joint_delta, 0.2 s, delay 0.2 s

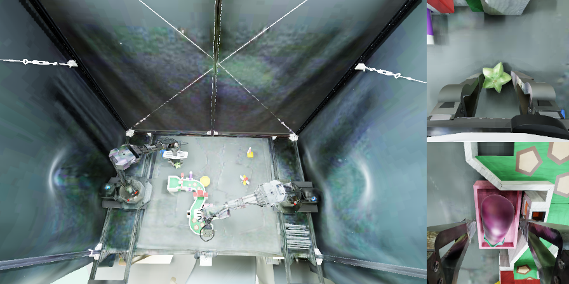R joints 15 33 -15 -4 72 -73, -111 13 50, 8 1 -100, -1 100 1, 49. L joints 46 13 28 -12 58 -38, 195 229 22, -25 0 -97, 0 100 0, 41. Camera -234 9 1226, 45 -1 -90, 2 -100 2

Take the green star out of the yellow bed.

R500501503499500500460 L500500500500500500513
